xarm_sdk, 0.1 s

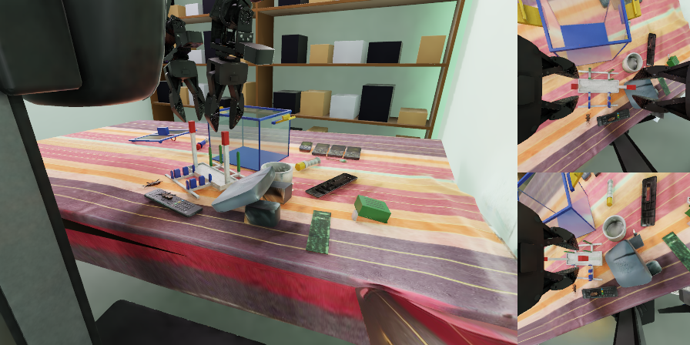R 265 -118 169, 11 17 -98, -86 52 0, 43. L 351 28 168, -16 -26 -95, -85 52 0, 43. Camera -361 -415 321, 88 28 -38, 31 -95 0
right.set_servo_cartesian([264.6, -117.8, 169.5, -179.8, 11.7, -121.2])
right.set_gripper_position(395)
left.set_servo_cartesian([351.3, 27.9, 167.9, 179.7, -18.1, -121.4])
left.set_gripper_position(399)

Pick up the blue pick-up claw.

right.set_servo_cartesian([265.2, -116.8, 186.2, -179.7, 11.9, -121.0])
right.set_gripper_position(403)
left.set_servo_cartesian([353.2, 27.7, 184.7, 180.0, -18.1, -121.2])
left.set_gripper_position(404)
